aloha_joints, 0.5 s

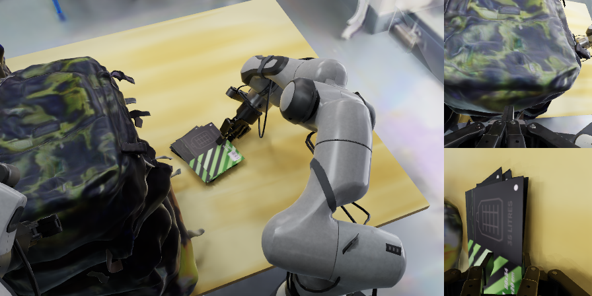R joints -58 75 22 -70 19 115 -48, 554 -548 30, 19 70 -69, -13 -68 -73, 42. L joints -19 -59 4 -149 -16 119 13, 336 98 624, 37 -42 -83, -49 -85 21, 0. Camera -77 119 1252, 41 -43 -81, -72 -69 0
[-0.339, -1.028, 0.069, -2.604, -0.273, 2.076, 0.231, 0.00, -1.011, 1.307, 0.381, -1.222, 0.332, 2.006, -0.835, 0.48]

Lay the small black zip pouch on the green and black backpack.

[-0.339, -1.028, 0.069, -2.604, -0.273, 2.076, 0.231, 0.00, -1.037, 1.281, 0.403, -1.233, 0.356, 1.978, -0.824, 0.30]
